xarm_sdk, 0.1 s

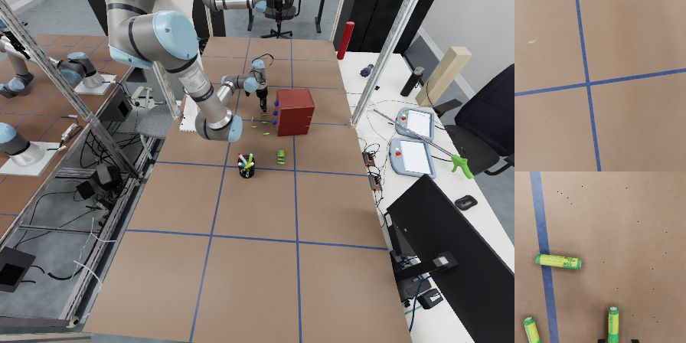R 404 62 44, 17 -1 -99, 6 100 0, 27. L 479 746 289, 12 2 -99, -17 -99 -4, 88. Camera 431 -1133 1009, -4 58 -82, 100 6 0
right.set_servo_cartesian([404.0, 62.0, 43.6, 179.8, 9.6, 176.3])
right.set_gripper_position(258)
left.set_servo_cartesian([479.2, 746.2, 289.5, -177.5, -6.8, -9.9])
left.set_gripper_position(850)

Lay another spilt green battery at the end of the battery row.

right.set_servo_cartesian([399.7, 61.1, 24.8, 180.0, 9.6, 176.3])
right.set_gripper_position(257)
